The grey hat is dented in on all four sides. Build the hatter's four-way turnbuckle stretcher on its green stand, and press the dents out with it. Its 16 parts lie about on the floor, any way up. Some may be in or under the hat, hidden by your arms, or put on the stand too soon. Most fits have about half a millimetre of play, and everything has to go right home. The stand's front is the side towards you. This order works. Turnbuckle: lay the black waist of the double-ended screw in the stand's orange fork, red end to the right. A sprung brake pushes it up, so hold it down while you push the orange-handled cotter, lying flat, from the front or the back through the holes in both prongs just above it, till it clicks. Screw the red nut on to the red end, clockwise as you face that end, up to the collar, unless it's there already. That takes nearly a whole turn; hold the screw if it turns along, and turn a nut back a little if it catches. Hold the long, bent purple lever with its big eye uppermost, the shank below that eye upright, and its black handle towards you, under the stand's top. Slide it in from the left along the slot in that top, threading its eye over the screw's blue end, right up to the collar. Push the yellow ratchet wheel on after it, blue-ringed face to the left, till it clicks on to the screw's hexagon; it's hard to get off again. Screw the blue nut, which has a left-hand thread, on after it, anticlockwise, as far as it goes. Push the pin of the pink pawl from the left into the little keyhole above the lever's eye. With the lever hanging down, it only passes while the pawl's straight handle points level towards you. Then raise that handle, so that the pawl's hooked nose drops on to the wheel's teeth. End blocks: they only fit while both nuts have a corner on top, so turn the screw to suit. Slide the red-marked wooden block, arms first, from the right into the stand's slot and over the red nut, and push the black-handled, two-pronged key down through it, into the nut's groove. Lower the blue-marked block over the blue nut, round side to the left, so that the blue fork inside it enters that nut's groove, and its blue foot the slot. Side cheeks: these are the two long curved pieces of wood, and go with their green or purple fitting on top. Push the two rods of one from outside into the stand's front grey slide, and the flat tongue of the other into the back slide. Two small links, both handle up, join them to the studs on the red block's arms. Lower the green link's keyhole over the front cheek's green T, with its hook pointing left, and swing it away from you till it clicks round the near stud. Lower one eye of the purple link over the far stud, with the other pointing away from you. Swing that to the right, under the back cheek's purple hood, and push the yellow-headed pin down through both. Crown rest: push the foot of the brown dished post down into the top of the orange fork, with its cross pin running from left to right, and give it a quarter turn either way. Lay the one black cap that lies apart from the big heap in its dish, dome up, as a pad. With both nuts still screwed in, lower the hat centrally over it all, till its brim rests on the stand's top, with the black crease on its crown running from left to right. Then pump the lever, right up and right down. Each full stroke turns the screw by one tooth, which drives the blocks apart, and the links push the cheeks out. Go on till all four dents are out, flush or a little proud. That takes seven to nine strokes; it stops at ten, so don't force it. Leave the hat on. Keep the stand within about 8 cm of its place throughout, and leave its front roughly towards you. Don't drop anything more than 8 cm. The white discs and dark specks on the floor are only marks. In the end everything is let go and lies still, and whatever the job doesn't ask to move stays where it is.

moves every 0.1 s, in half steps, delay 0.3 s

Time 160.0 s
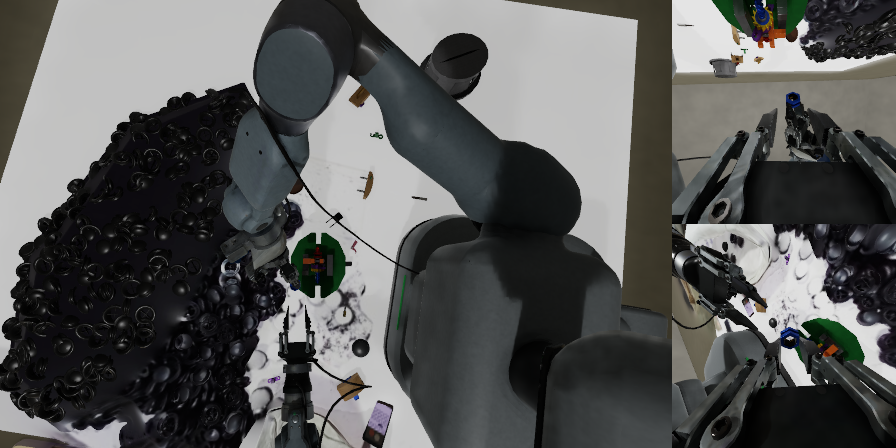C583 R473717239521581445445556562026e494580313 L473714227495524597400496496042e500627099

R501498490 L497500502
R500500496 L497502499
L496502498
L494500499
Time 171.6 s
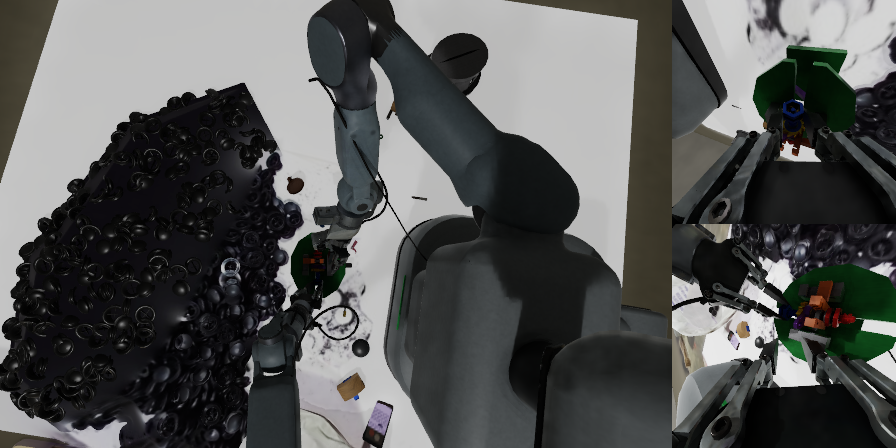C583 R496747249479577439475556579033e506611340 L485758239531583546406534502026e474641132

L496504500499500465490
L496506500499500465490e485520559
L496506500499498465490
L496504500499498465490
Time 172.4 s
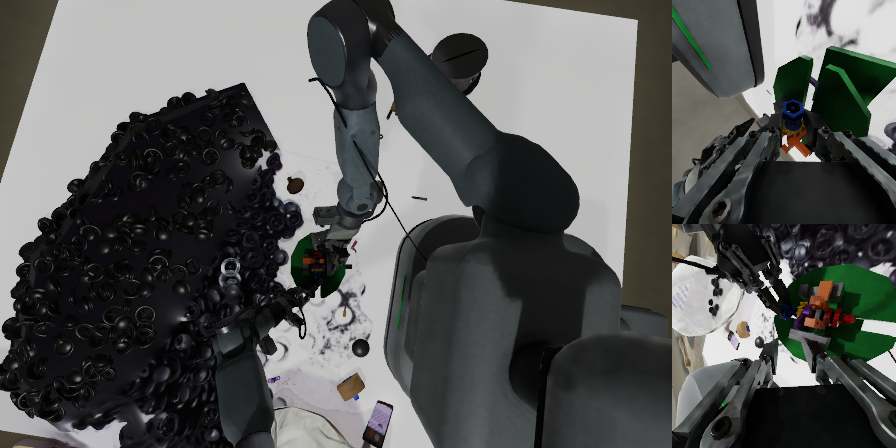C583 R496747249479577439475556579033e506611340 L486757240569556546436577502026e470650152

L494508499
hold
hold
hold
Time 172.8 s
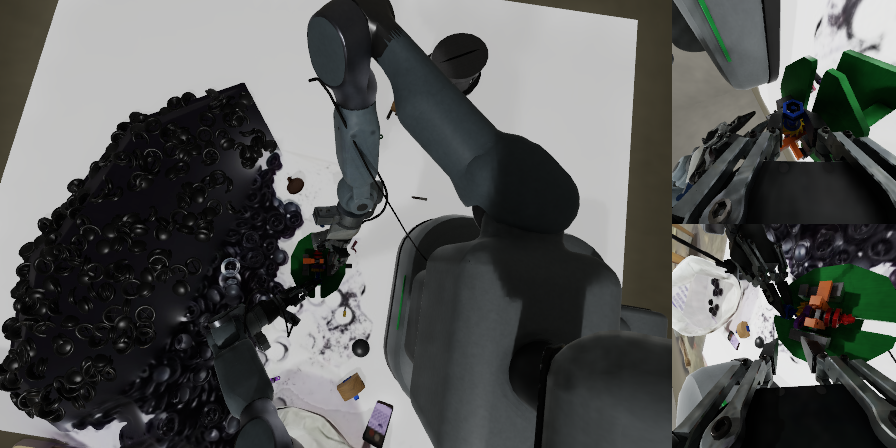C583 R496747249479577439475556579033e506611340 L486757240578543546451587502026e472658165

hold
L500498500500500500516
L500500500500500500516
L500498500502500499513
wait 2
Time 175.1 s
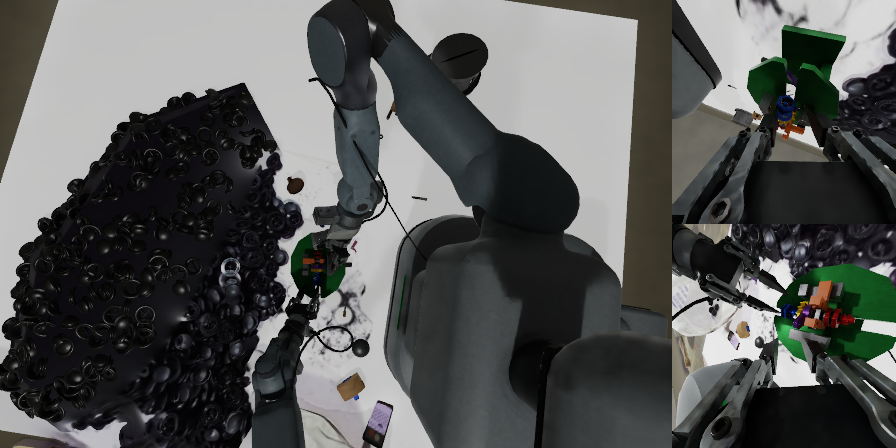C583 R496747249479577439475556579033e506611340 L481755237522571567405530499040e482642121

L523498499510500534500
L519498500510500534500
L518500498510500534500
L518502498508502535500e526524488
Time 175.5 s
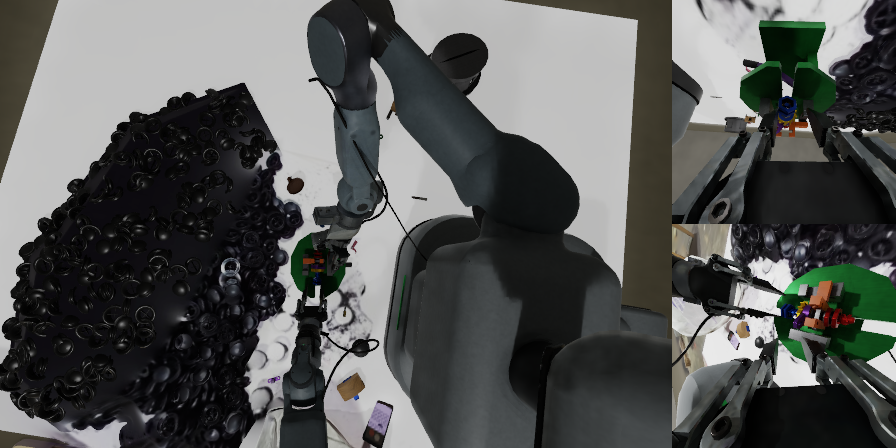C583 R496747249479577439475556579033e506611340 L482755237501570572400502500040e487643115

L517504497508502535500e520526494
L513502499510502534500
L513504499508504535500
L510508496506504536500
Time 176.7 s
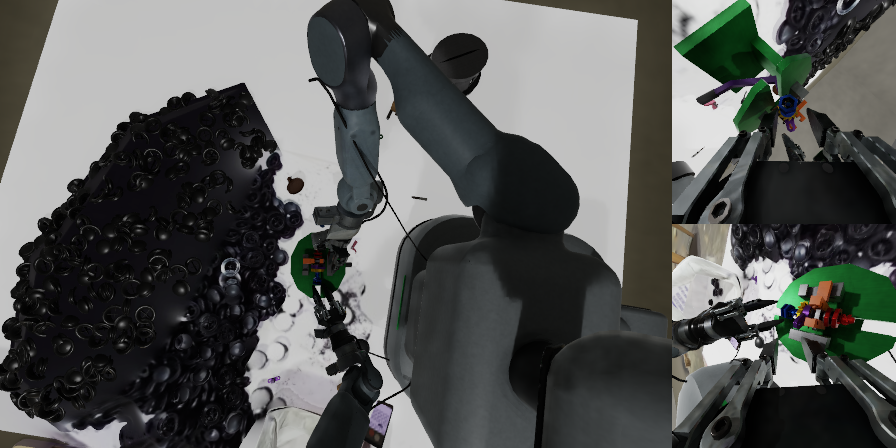C583 R496747249479577439475556579033e506611340 L484754237459535584431427497040e479654136

L503508498499502506500e499508517
Le496498512
hold
hold
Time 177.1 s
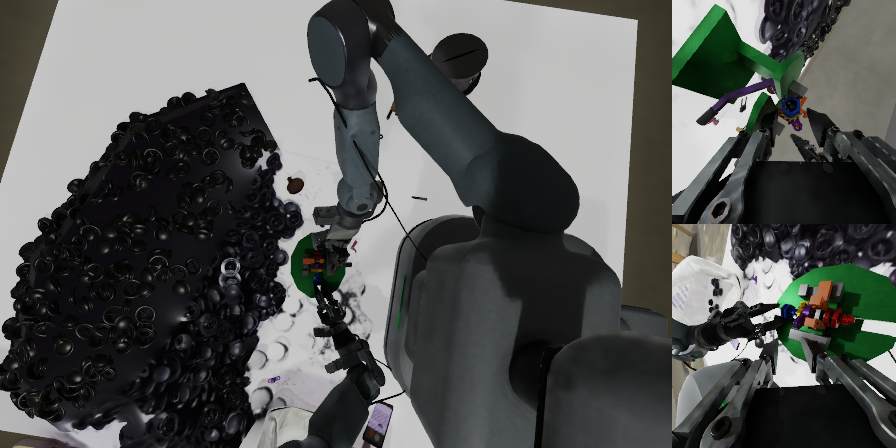C583 R496747249479577439475556579033e506611340 L485756237457525587447415498040e477660149

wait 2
L497502507502502496500
L494504513505504492500
L490504514505504492500e487494536
L489504509502504496500e487494539
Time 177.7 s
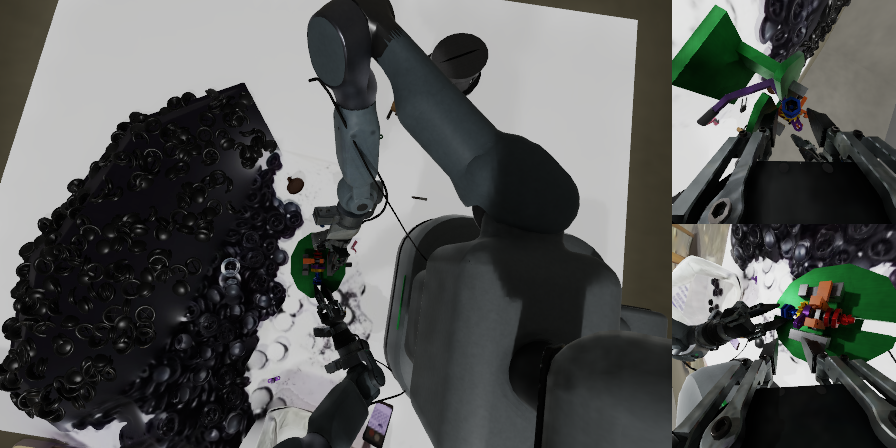C583 R496747249479577439475556579033e506611340 L485756238457525587447416498040e476660151

L496504505500504500460
L496504498500500500460
L499502498500500500473
L499500498500500500474
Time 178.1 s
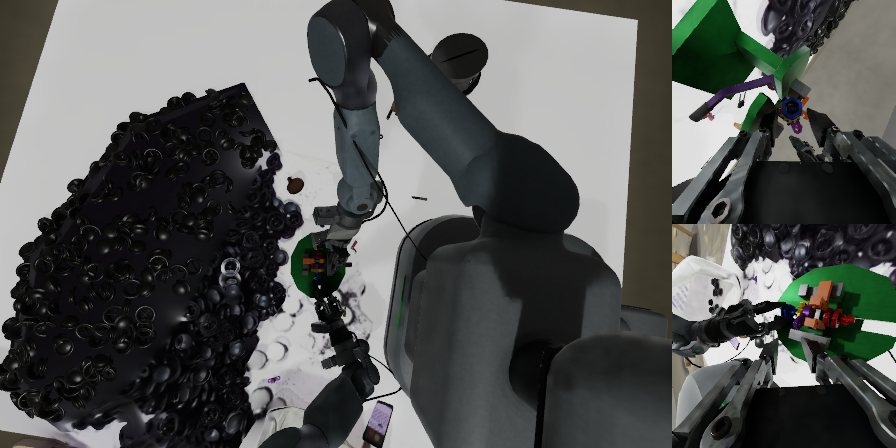C583 R496747249479577439475556579033e506611340 L484757240461525589442418497034e474659155

L497500499500500500474
L497500499500500500474
L500500500499500487490
L500500500496500472490
L498498501496502464490
L498496501496502464490
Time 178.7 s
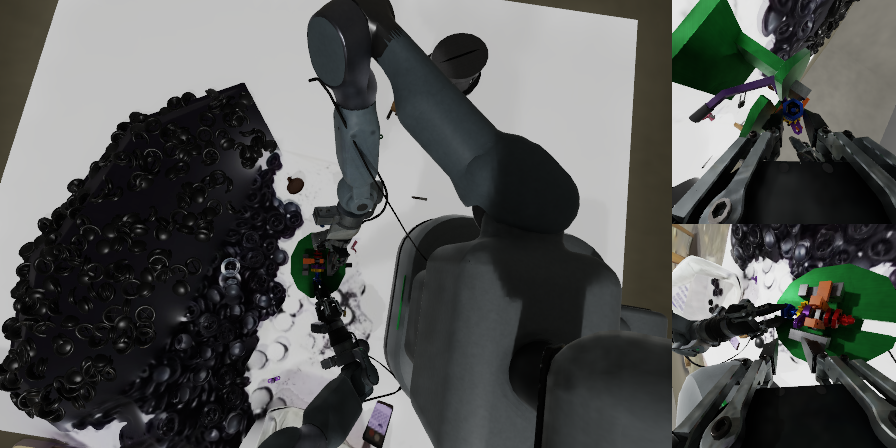C583 R496747249479577439475556579033e506611340 L484757240462526589441420497026e474658155

L498496501497500466490e477454512
L499496503497500466490e478456514
L501498502497502466490
L498496501499502465490
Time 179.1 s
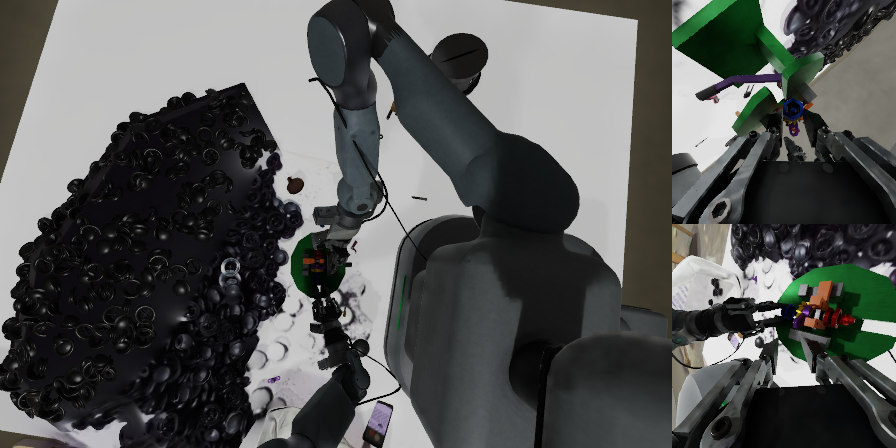C583 R496747249479577439475556579033e506611340 L484757240470536588422437499026e470650154

L498496501499502465490
L498496501500502467490e500474462
L498498501500500467490e506480449
L497496502500500467490
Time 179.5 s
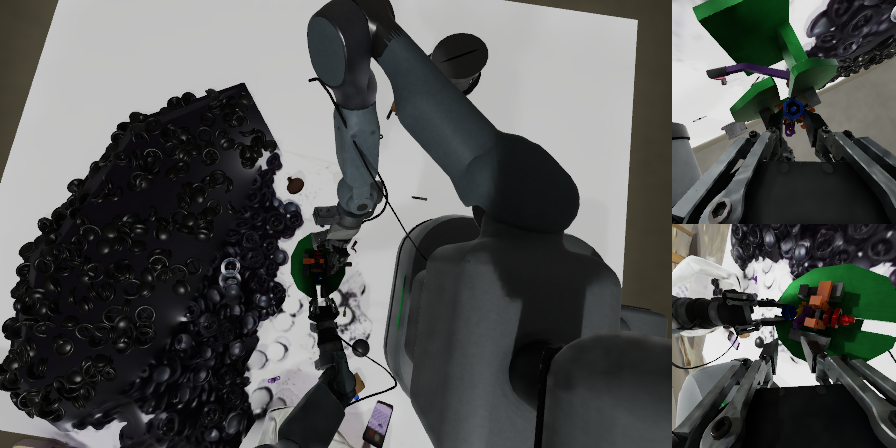C583 R496747249479577439475556579033e506611340 L484757241482544588408460501026e466642155

L497496502500502467490
L498498501500502467490e508492464
L498498501500502467490e516500450
L498498504502500466490
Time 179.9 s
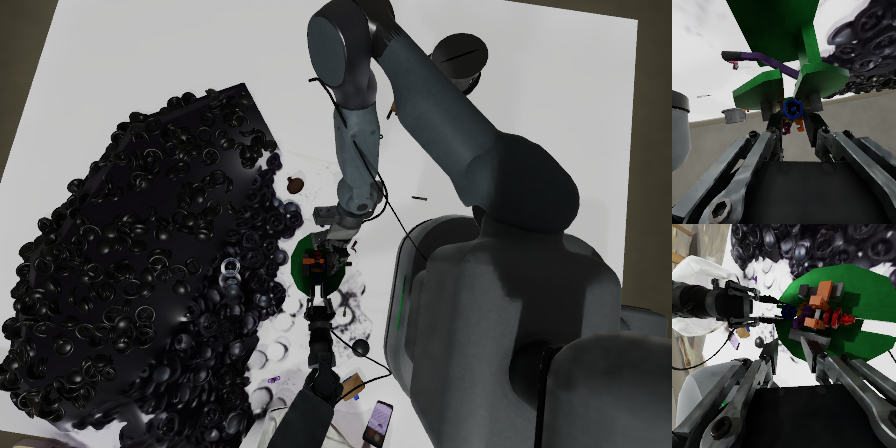C583 R496747249479577439475556579033e506611340 L484757241494548587401486501026e466637150

L498498504500502467490
L498498504500502467490e519516462
L498498504500502467490e527526450
L498498504502498466490
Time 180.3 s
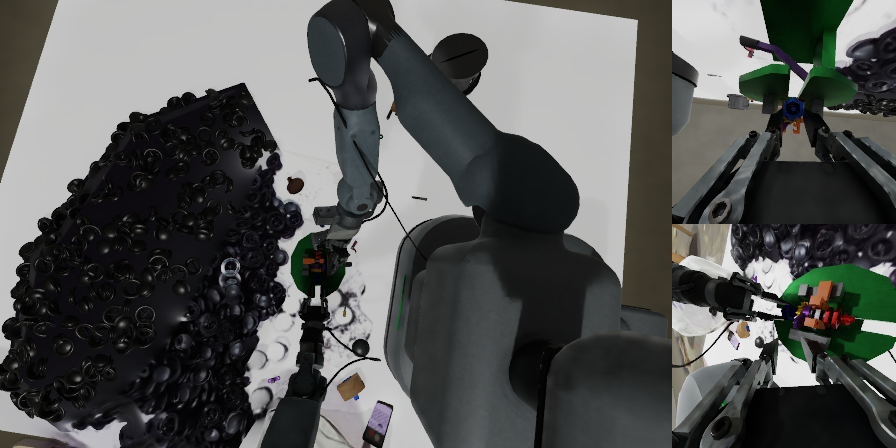C583 R496747249479577439475556579033e506611340 L484757241507548587401512501026e468636144

L498498504502500466490
L499498506502502466490e518532484
L499498506500502467490e520536487
L499498506502500466490
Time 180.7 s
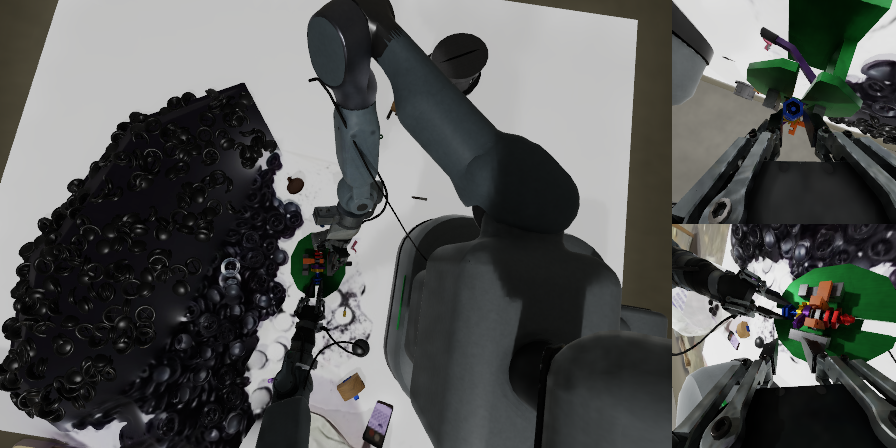C583 R496747249479577439475556579033e506611340 L484757241520545587407538502026e471640139

L499498506502500466490
L499500506499502465490
L499500506499502465490
L499500506502500466490
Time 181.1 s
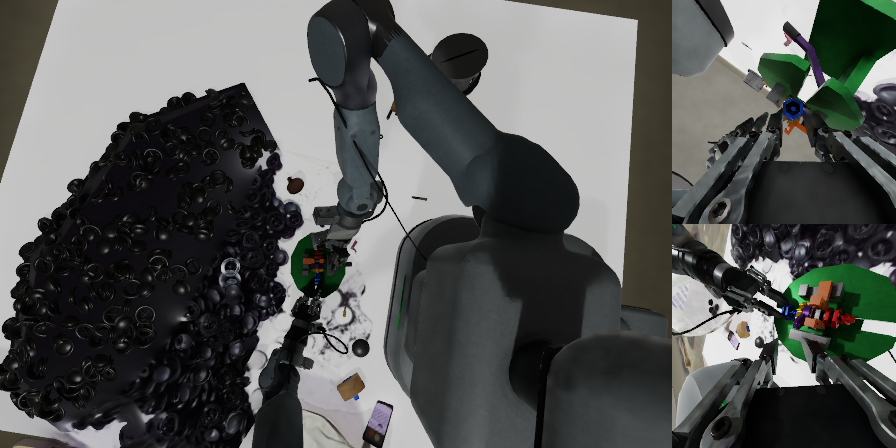C583 R496747249479577439475556579033e506611340 L484757241532538587420561502026e473646138

L497502507502500466490
L496502505499500465490
L498502504500500481490
L499502506
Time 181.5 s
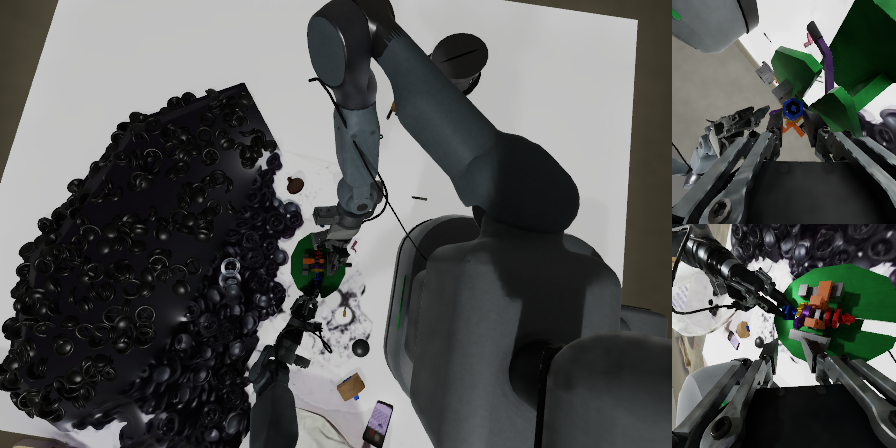C583 R496747249479577439475556579033e506611340 L485756241541528587439579503026e475653143

L499500506
L499500506
L500500504
L500500504
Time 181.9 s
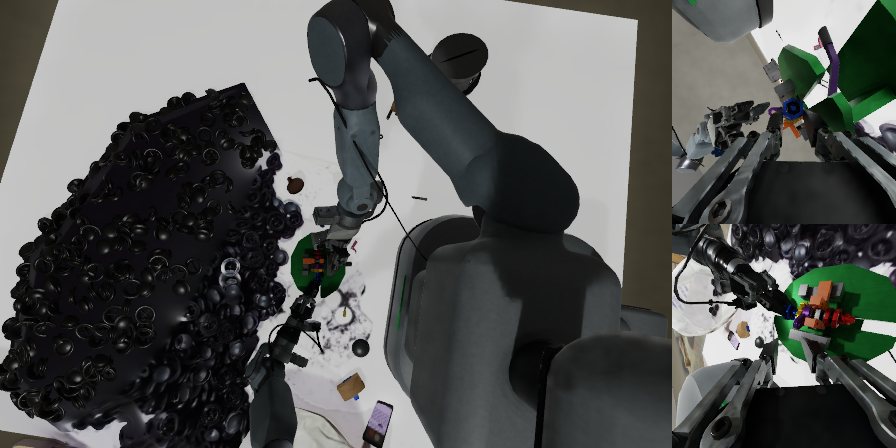C583 R496747249479577439475556579033e506611340 L484757241545523586449586503026e476657146

L499500506
L499500506
L500500504
L500498504
L500498504
L500500504
L500500504
L500498504500500500515
L499498506500500500515
L500498504500500500513
L499498503500500500505
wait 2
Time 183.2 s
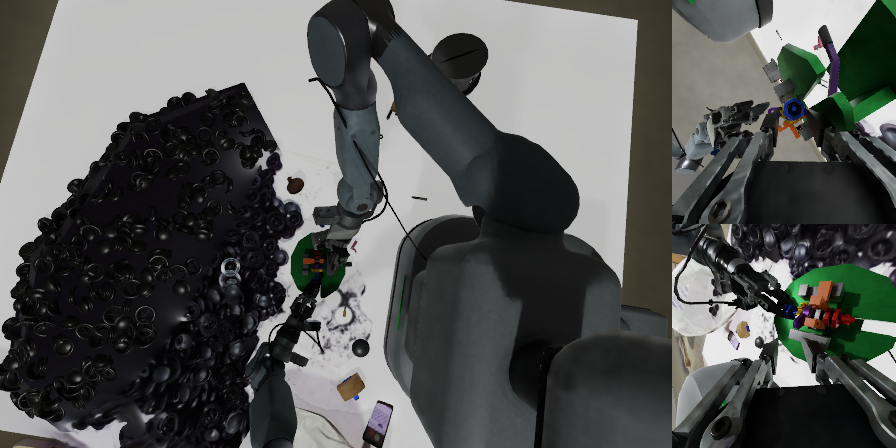C583 R496747249479577439475556579033e506611340 L484757242545524586449586503038e475657146

hold
L494498487499502510500
L491494478497504518500
L491492478498504515500
L500492488498504523500
L505496492496504531500
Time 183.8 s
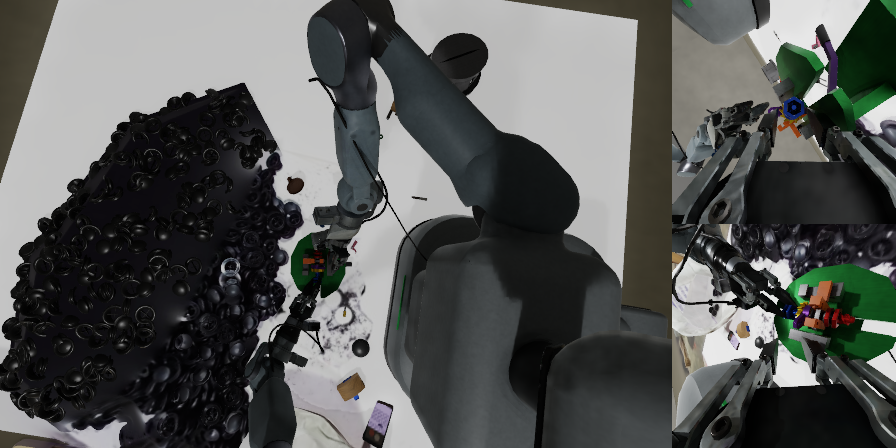C583 R496747249479577439475556579033e506611340 L483757241544526586445583503040e475655145

L508488495497504533500
L513490499498504534500
L514490500498504534500
L514490500497504533500
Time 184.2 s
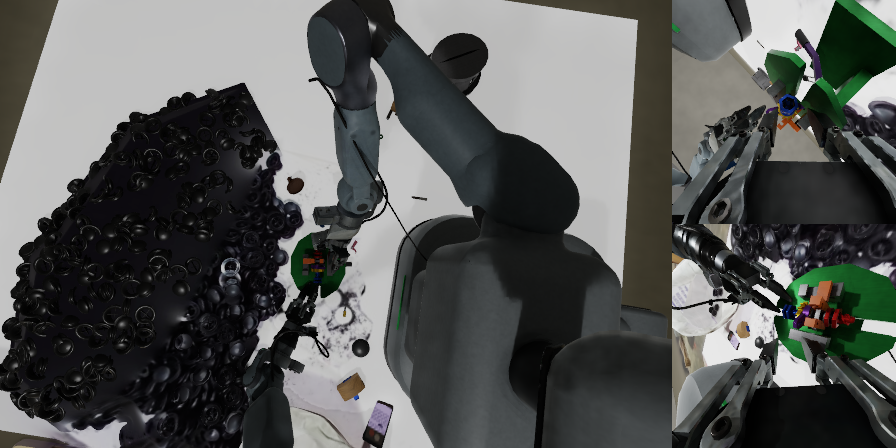C583 R496747249479577439475556579033e506611340 L481756238539538584429571501040e473647140

L513490499495504534500
L515492498495502534500
L516492499497502533500e506476475
L516494499496502531500e508482476
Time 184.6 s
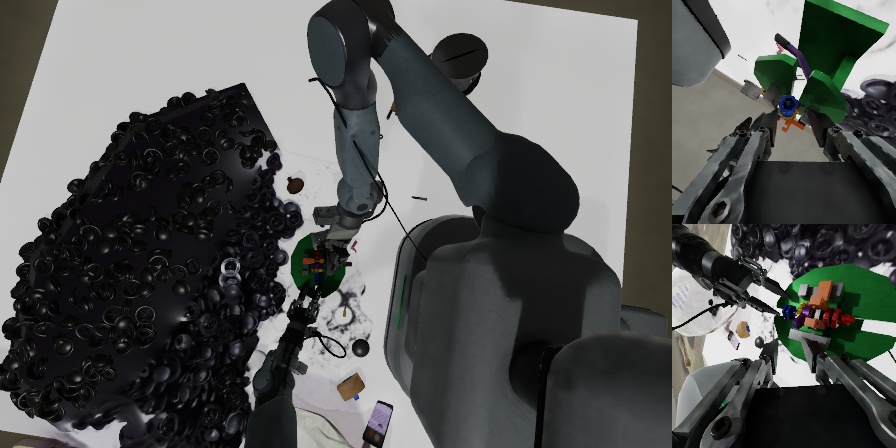C583 R496747249479577439475556579033e506611340 L482756238529550582413549501040e471638136

L513492501495500534500
L514492503495502534500
L519498504494502532500
L516504506494500532500
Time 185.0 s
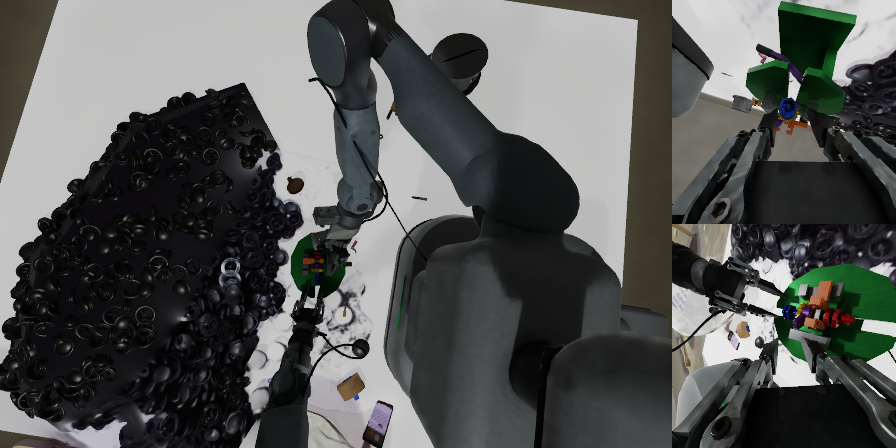C583 R496747249479577439475556579033e506611340 L482756238514559580403524500040e471633133

L519500507498502515500e503508498
L515500502e505506492
hold
hold
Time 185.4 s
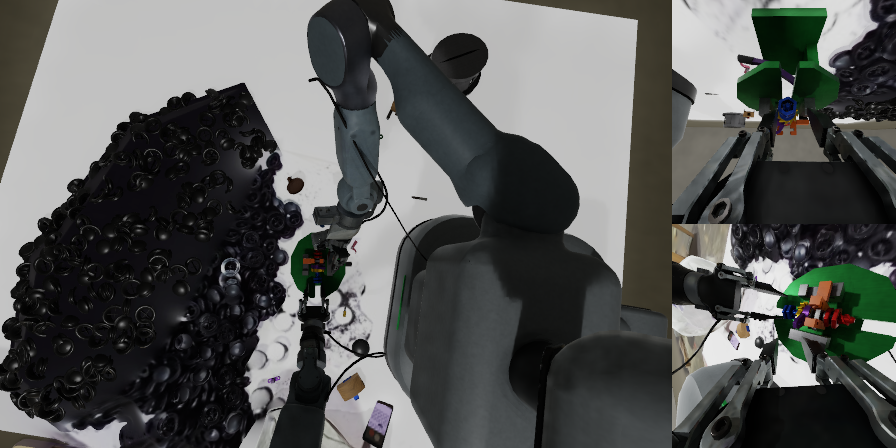C583 R496747249479577439475556579033e506611340 L483756239500564577400500500040e471631133

hold
L501502497500500514500
L499502498501500528500
L513502499502500525500
L512504500502500522500
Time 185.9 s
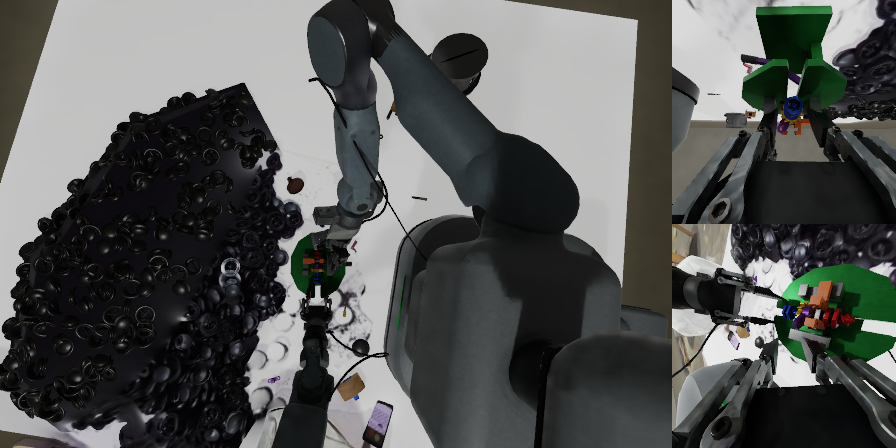C583 R496747249479577439475556579033e506611340 L483755239498563577400497500040e472632132

L509508506501500513500
L509510511
L503508512
L496506509
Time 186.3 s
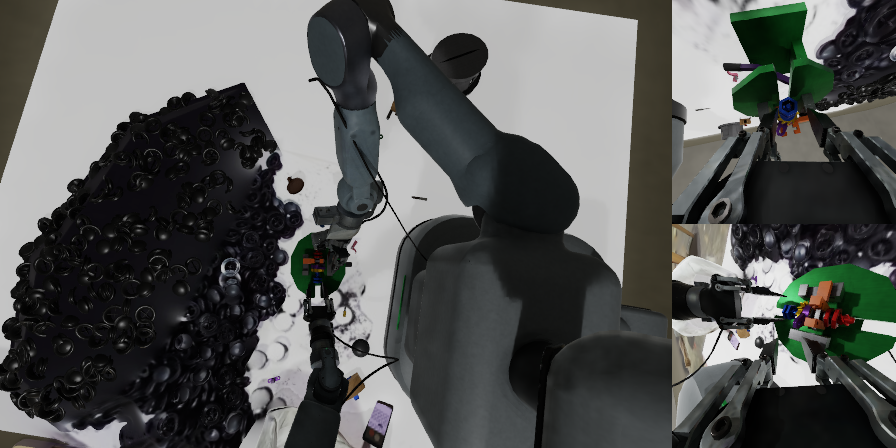C583 R496747249479577439475556579033e506611340 L483756239486561578402478499040e472635132

L498506504499500498460
L498502501499500498460
L498500501500500500472
L498500501500500500475
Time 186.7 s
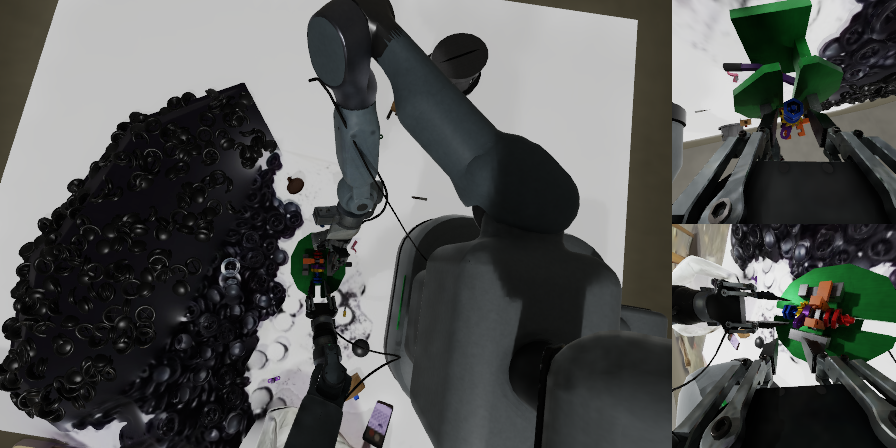C583 R496747249479577439475556579033e506611340 L484757241486561578402478500034e472638134

L498500501500500500475
L498500501500500500475
L498500501499502484490
L499498503497502469490
L498498501497502466490
L498496501497502466490e498486494
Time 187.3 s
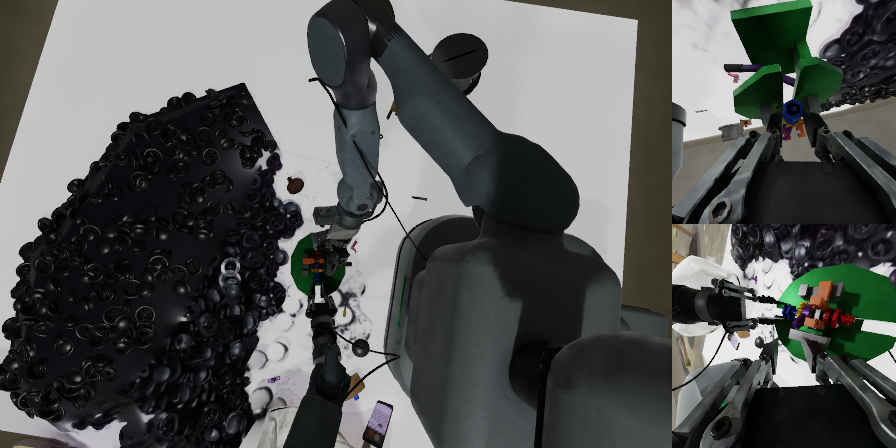C583 R496747249479577439475556579033e506611340 L484758241488562578402481500026e472637134

L498498501496502464490
L497498502496502464490
L497500502497502466490
L497500502499502465490
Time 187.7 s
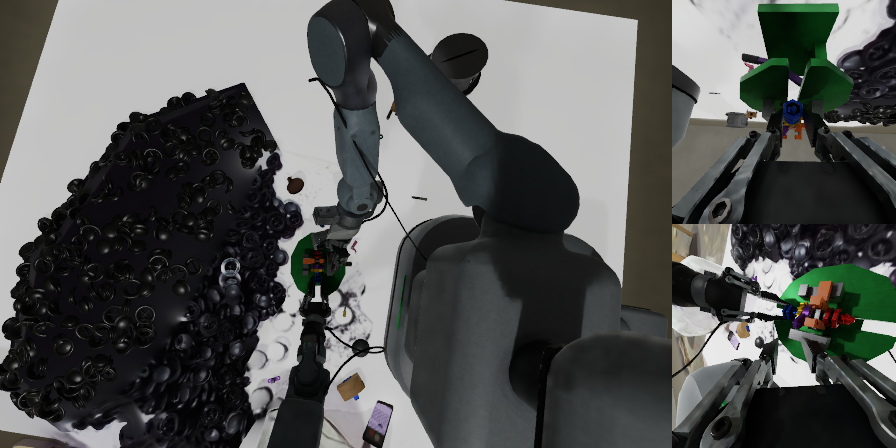C583 R496747249479577439475556579033e506611340 L484757241505564576400507501026e471633134

L497500502501500464490
L495502503499500465490
L497504502499502465490
L497502502501502464490
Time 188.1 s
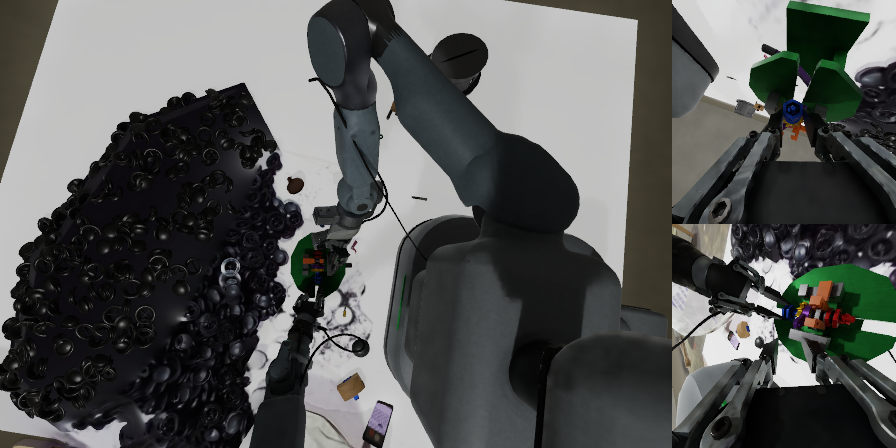C583 R496747249479577439475556579033e506611340 L485757241524561575406534502026e470633136

L497504502501500464490e505540518
L497504502499500465490
L497502502499500465490
L497502502499500465490
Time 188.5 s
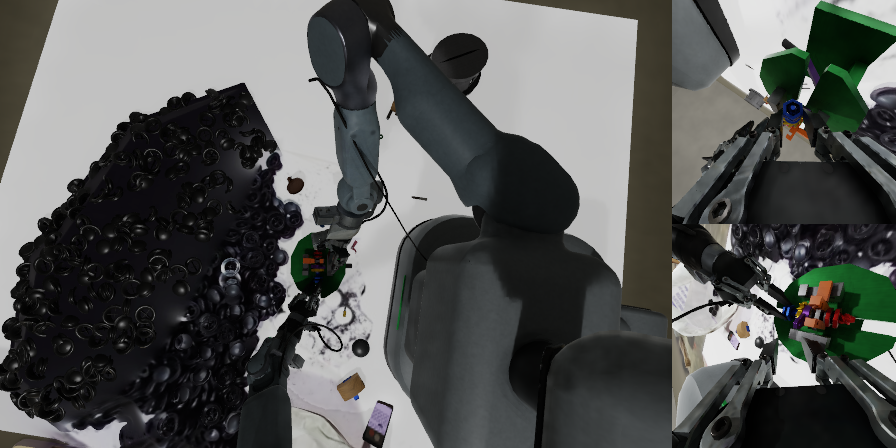C583 R496747249479577439475556579033e506611340 L485756241540552575419559503026e470639140

L497504502501500464490
L497506502501500464490
L497506502499500465490
L497504502499500465490
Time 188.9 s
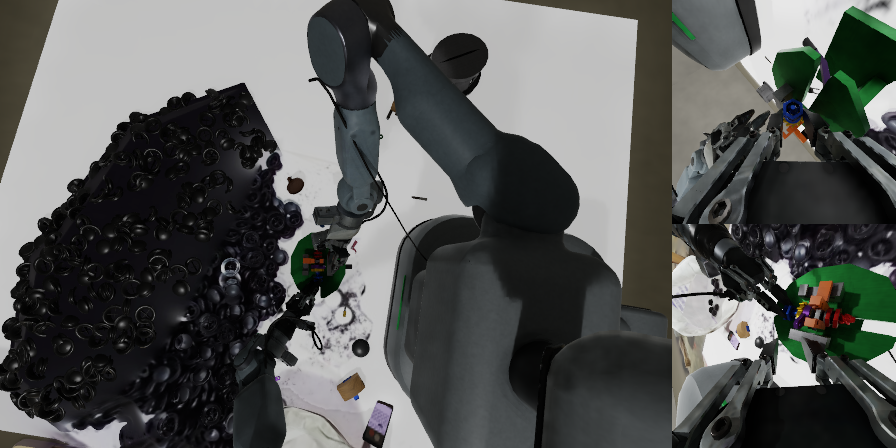C583 R496747249479577439475556579033e506611340 L485756242553540575438578503026e471648147

L497504502499500479490
L497506502
hold
hold
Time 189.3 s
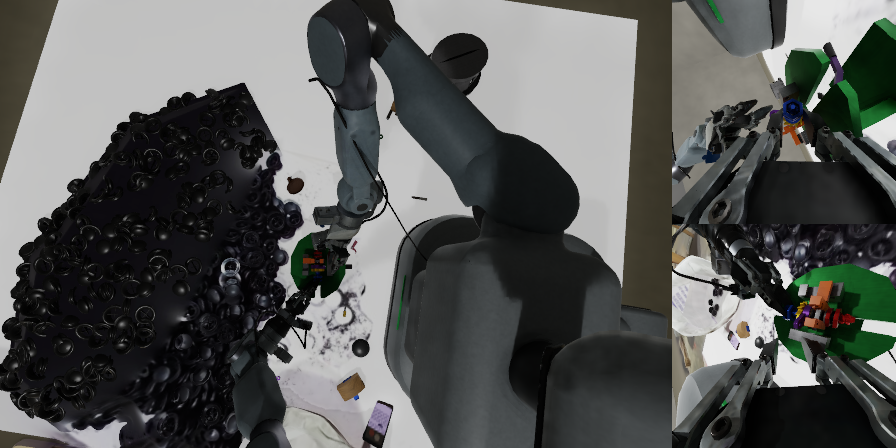C583 R496747249479577439475556579033e506611340 L485756242562526574459591503026e473658156

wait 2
L500498500502500499516
L500498500502500499516
L500500500500500500513
hold
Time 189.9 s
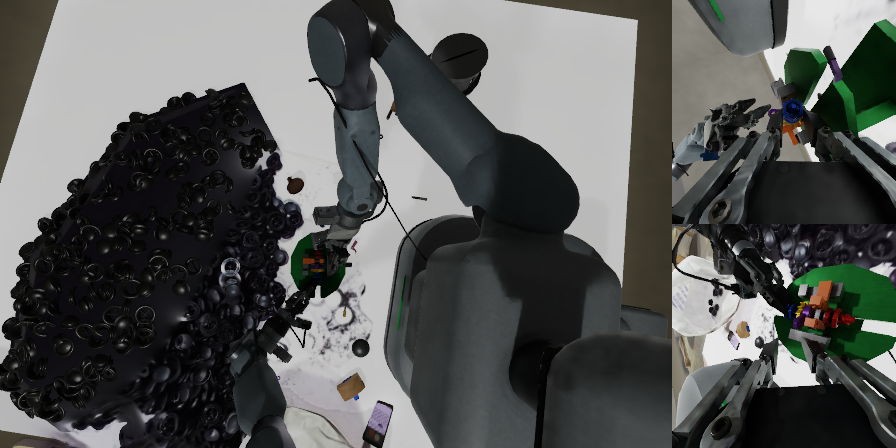C583 R496747249479577439475556579033e506611340 L485757242562525574460592503026e474660157

hold
hold
hold
L495498492501496513500
